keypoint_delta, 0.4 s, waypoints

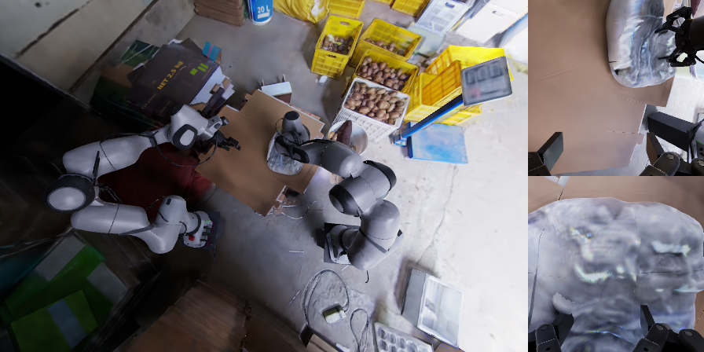R 115 1041 454, 1 100 -9, -12 -9 -99, 75. L -197 862 388, 53 84 -14, 81 -54 -21, 88. Camera 1476, -3 97 26, 100 3 0

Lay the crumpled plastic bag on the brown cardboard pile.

R489481499500502511490497485 L500500500500500500500500500
